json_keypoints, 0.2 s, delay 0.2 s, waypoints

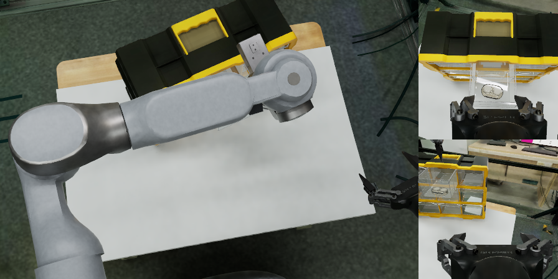R 312 -347 309, 81 19 -56, 27 -96 6, 102. L 496 -83 360, 34 9 -94, 28 -96 1, 77. Camera 101 60 1373, 29 -6 -95, -18 -98 0
{"right": {"points": [214.7, -370.3, 376.2, 295.0, -288.6, 305.6, 328.0, -405.6, 312.8]}, "left": {"points": [455.1, -93.9, 472.5, 509.7, -129.5, 360.6, 482.5, -36.0, 359.9]}}

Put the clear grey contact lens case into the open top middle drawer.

{"left": {"points": [430.4, -99.6, 476.7, 491.6, -146.0, 366.2, 459.8, -28.5, 366.3]}}
